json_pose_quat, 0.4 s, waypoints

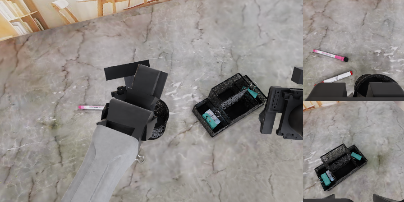R 281 -337 192, 69 -21 -69, -32 -95 -3, 72. L 395 -28 133, 59 -2 -81, -4 -100 -1, 6. Camera 147 1 742, 42 -12 -90, -27 -96 0
{"right": {"position": [0.281, -0.337, 0.192], "rotation": [0.052, 0.907, -0.154, 0.388], "gripper": 0.072}, "left": {"position": [0.395, -0.028, 0.133], "rotation": [0.004, 0.951, -0.021, 0.309], "gripper": 0.006}}

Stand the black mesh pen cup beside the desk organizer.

{"right": {"position": [0.270, -0.337, 0.197], "rotation": [0.063, 0.908, -0.158, 0.382], "gripper": 0.074}, "left": {"position": [0.410, -0.078, 0.119], "rotation": [0.000, 0.953, -0.018, 0.304], "gripper": 0.000}}
